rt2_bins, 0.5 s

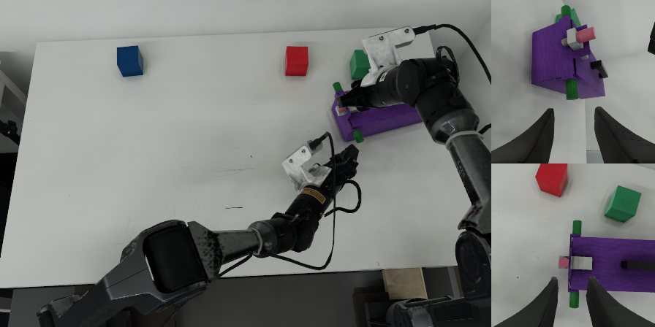R 402 -232 174, 43 9 -90, 26 -97 3, 25. L 314 -210 84, 76 -58 -29, 3 -42 91, 36. Camera 0 -1 853, 37 -1 -93, -3 -100 0

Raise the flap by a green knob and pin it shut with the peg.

0 128 128 127 129 129 127 181 128 129 128 128 128 128 150
